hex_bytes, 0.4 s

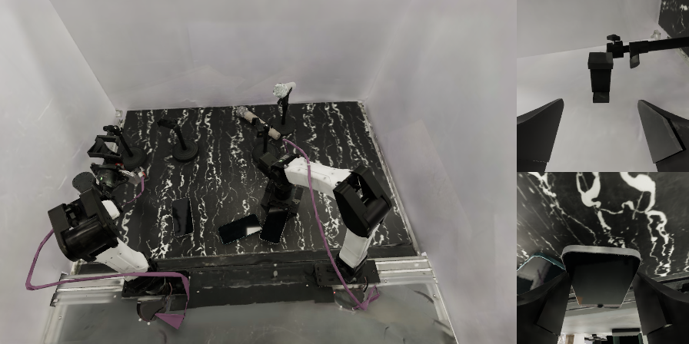R 71 877 382, 2 100 0, 95 -1 -32, 71. L -517 737 547, 1 2 100, -16 99 -2, 90. Camera 928, 0 85 53, 100 0 0

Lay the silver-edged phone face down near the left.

7FF7F77FA800800800AB2800800800800800800000
